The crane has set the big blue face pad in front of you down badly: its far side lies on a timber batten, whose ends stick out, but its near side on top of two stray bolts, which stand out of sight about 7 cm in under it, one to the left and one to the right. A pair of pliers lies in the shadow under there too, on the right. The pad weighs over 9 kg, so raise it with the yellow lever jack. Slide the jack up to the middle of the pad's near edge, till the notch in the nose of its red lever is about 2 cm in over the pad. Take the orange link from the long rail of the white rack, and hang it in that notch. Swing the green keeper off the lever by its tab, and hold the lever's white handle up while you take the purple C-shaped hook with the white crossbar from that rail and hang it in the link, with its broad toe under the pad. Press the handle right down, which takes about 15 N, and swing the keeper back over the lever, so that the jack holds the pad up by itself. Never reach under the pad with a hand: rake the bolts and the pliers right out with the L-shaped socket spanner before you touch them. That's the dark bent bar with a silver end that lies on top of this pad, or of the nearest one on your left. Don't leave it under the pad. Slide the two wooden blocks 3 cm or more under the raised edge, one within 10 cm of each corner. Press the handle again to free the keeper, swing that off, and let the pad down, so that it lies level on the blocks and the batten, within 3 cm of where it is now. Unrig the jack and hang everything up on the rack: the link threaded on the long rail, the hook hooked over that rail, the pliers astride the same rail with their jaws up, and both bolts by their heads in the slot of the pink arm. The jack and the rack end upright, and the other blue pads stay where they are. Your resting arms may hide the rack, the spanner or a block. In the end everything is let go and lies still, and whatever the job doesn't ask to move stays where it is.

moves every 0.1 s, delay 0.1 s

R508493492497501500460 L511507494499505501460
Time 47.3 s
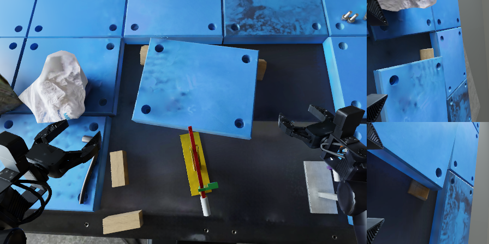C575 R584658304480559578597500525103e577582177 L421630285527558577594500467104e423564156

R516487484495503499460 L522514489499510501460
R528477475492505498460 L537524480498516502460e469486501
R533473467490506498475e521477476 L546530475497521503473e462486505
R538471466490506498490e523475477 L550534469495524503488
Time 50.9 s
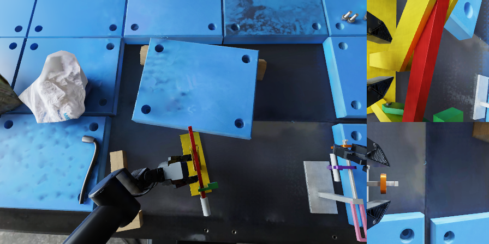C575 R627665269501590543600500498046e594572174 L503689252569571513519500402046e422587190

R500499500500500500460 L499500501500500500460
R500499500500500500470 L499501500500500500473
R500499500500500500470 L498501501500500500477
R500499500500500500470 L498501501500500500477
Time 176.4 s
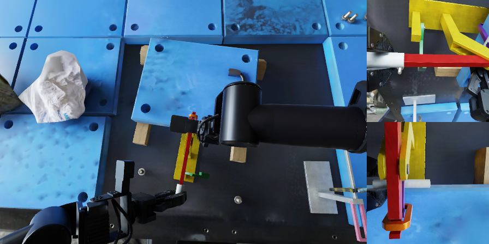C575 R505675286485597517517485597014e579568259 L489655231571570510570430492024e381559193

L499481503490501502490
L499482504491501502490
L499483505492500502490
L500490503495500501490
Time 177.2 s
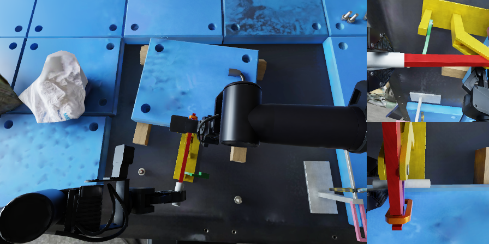C575 R505675286485597517517485597014e579568259 L489645232568573497573432504024e379558200

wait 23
R499498496495501501490
R499496492490503501490
R499497490493502501490
R497498486497501500490
R501500479497500500490
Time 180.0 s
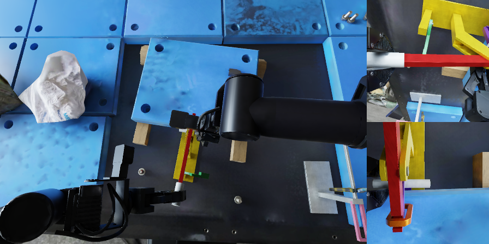C575 R504673283485598509520494598014e579567260 L489645232568573497573432504024e379558200

R505500479496500501490
R517500482496500501490
R525500485497500501490
R533496478
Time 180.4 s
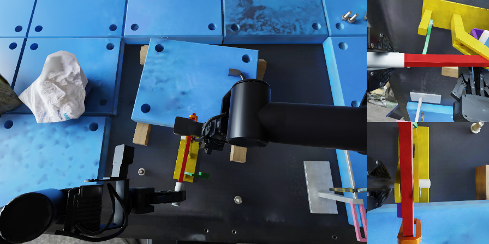C575 R509673275483598504520500598014e586567256 L489645232568573497573432504024e379558200

R536490472
R536487465
R535485458497500500490
R541486464500507498490
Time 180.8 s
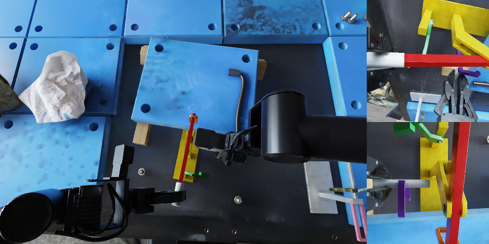C575 R523667263483598504520500598014e600562248 L489645232568573497573432504024e379558200

R547487469502513496490
R548491473502521495490 L499512499507501498490
R549494480504528493490 L499524498514501497490
R548497485505530492490e520496454 L501527493514500497490
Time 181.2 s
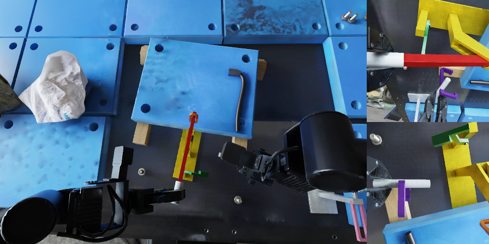C575 R543662255493599514548491587014e613558233 L488651234570571506572430495024e380558197

R545499486504530493490e517493459 L502527490513500497490
R544499485504530493490 L502527492514500496490
R546499485504530492490 L503528494514500496490
R546499485504530493490 L504526495512500497490
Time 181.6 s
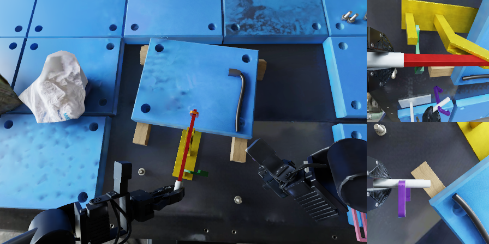C575 R561660252512597522579478557014e619554219 L488662234573564522568430478024e385562189

R546499486505530493490 L504524496511500497490
R549499486504530492490 L505522497509500498490
R549500485504529492490 L505520497508500498490
R550502488503523493490 L504511495504501499490
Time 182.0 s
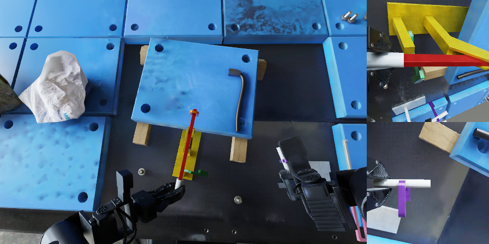C575 R581659249532593520593465514014e624547212 L488670236575557533566433466024e392567185

R548505488501517495490 L504504493
R546507493501510497490 L503501492e503500495
R542508494500504498490 L503501492e503500495
R536507495 L503501492
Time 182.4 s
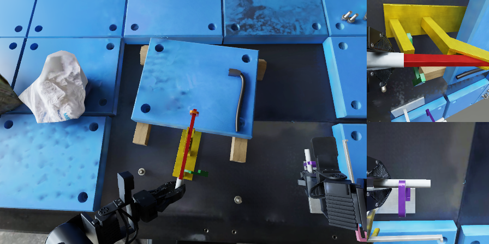C575 R598662246538591516592462498014e626541210 L488671236575557534566433466024e394569183

R529506496 L503501492
R520505496 L503501492
R515503497 L503501492
R507502497 L503500493
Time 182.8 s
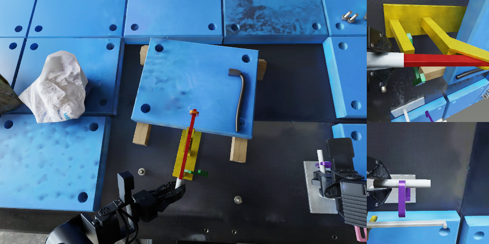C575 R606664246538591516592461498014e627537209 L488671236575557534566433466024e394569183

R504501497 L503500493
R502501497 L503501493
R502501497 L503501493
R501500498 L503500493
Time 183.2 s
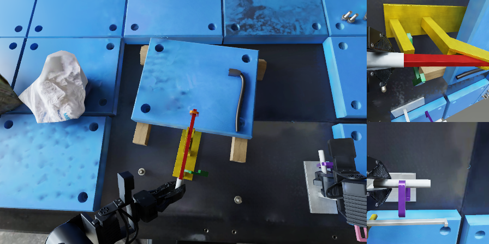C575 R607664246539591516592461498014e628537209 L488671236575557534566433466024e394569183

R501500498 L503500493
R501500498 L502501493
R501500498 L502501493
L503500494
L503500494
L502501493
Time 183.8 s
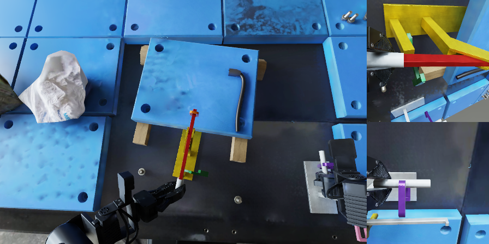C575 R607664246539591516592461498014e628536209 L488671236575557534566433466024e394569183

L502501493
L503500494
L503500494
L502501493
L502501493
L503500494
L503500494
L502501493
L502501493
L503500494
L503500494
L502501493
L502501493
L503500494
L503500494
L502501493
L502501493
L503500494
L503500494
L502501493
L502501493
L503500494
L502500494
L502501493
L502501493
L502500494
L503500494
L502501493
L502501493
L503500494
L503500494
L502501493
R508501500502499501490 L502500493499501499522
R517502499504499501490 L502500493499501499522
R523502496 L502501494498500500519
R520502495 L501501497499500500508
R518501499 L488489494
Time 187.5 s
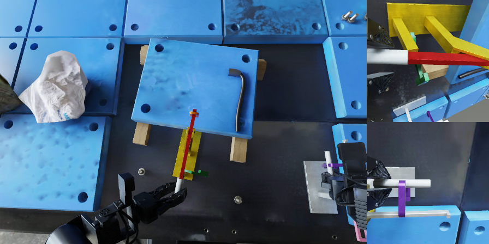C575 R614665245537591519593462498014e628533209 L489672234576557532565432466044e392567183

R519501499 L475480489
R516504500 L460484493498506509500
R513506500 L455490499497512517500
R506508500 L456494516499516521500
